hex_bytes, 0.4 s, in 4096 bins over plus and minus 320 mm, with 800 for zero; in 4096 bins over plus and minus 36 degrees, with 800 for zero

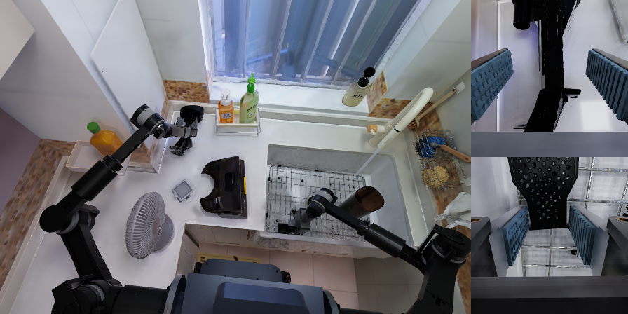R 316 1277 250, 0 100 0, 8 0 100, 38. L -218 951 621, 1 83 56, 98 10 -16, 65. Camera 1082, 1 89 45, 100 -1 0

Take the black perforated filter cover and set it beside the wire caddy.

8087F278E800800800A67800800800800800800394
